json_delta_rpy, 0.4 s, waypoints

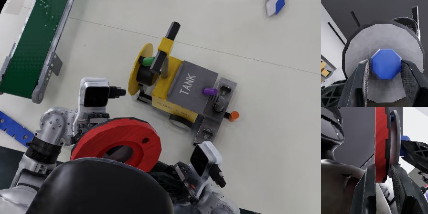R 112 -10 292, 5 65 76, 66 55 -52, 16. L 146 57 322, -22 -53 82, -35 83 44, 34. Camera 83 -36 761, 27 7 -96, 24 -97 0

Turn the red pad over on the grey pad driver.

{"right": {"position": {"x": 7.5, "y": 7.1, "z": -7.4}, "rotation": {"roll": -0.2, "pitch": 0.3, "yaw": 0.0}, "grip": 0.01}, "left": {"position": {"x": -0.3, "y": -0.5, "z": 0.1}, "rotation": {"roll": 0.0, "pitch": 0.4, "yaw": 0.8}, "grip": 0.24}}
